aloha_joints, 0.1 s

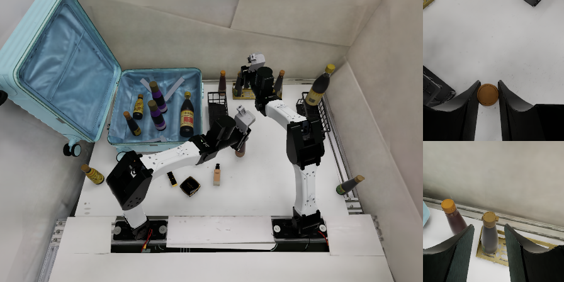R joints 16 128 99 23 0 -1, 640 -126 201, 96 27 -9, 28 -96 1, 41. L joints -52 101 72 5 0 0, 323 -101 171, 56 -71 -42, -78 -62 0, 23. Camera -151 26 953, 50 0 -87, -1 -100 -1
[-0.912, 1.757, 1.250, 0.085, 0.001, -0.003, 0.24, 0.273, 2.226, 1.733, 0.404, -0.002, -0.012, 0.43]

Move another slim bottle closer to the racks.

[-0.912, 1.785, 1.228, 0.102, 0.000, 0.001, 0.00, 0.273, 2.226, 1.733, 0.404, -0.002, -0.012, 0.43]
